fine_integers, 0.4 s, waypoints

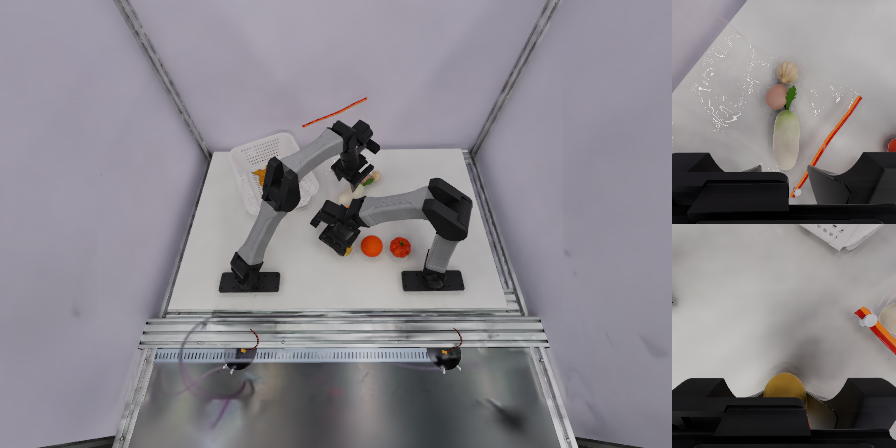R 114 -17 37, 18 27 -95, 84 -55 0, 54. L 339 -25 107, 17 -17 -97, -73 -68 -1, 70. Camera -339 -6 955, 51 2 -86, 0 -100 -2
11371,-1671,3666,-26010,-14035,-4310,5378,33876,-2502,10695,27790,-12053,3464,6993

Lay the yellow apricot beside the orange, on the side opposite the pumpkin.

11372,-1672,3666,-26010,-14037,-4310,7372,33741,-3036,10256,27792,-12094,3389,6967
